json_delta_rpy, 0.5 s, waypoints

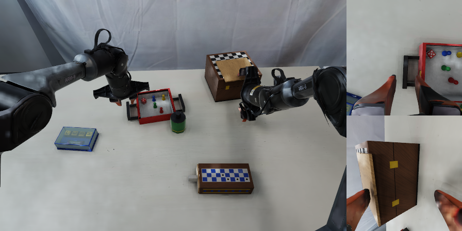R 496 -270 75, 80 6 -60, -59 -5 -80, 100. L 477 120 74, 33 5 -94, 17 -99 1, 29. Camera -75 -37 592, 68 0 -73, -3 -100 -3

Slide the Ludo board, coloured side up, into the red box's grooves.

{"right": {"position": {"x": -2.9, "y": -4.1, "z": 43.2}, "rotation": {"roll": 1.6, "pitch": -21.9, "yaw": 3.1}}, "left": {"position": {"x": -0.1, "y": 0.0, "z": 0.0}, "rotation": {"roll": 0.0, "pitch": 0.1, "yaw": 0.0}, "grip": 0.30}}
